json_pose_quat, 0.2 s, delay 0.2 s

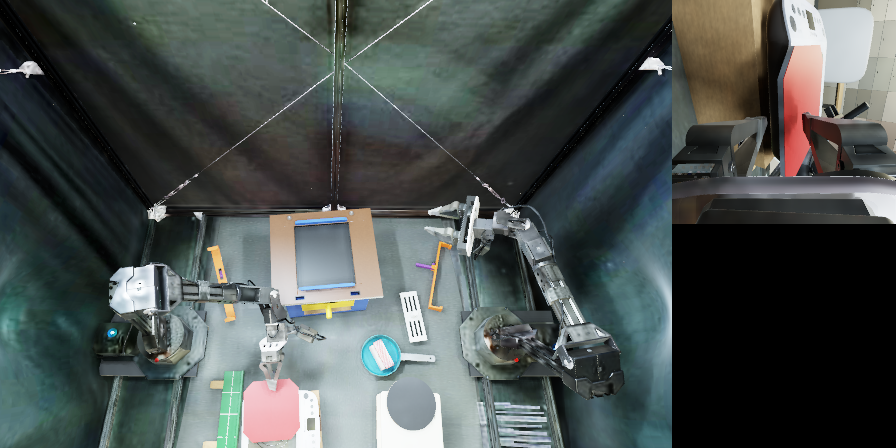R 251 -243 306, 28 86 -42, 95 -31 -1, 40. L -123 152 141, -91 -10 -41, -41 -2 91, 30. Camera -223 18 1238, 45 -2 -90, 0 -100 2
{"right": {"position": [0.251, -0.243, 0.306], "rotation": [0.317, -0.685, -0.492, -0.434], "gripper": 0.040}, "left": {"position": [-0.123, 0.152, 0.141], "rotation": [0.410, 0.617, -0.569, -0.357], "gripper": 0.030}}

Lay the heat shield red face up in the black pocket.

{"left": {"position": [-0.126, 0.160, 0.143], "rotation": [0.404, 0.617, -0.566, -0.368], "gripper": 0.031}}
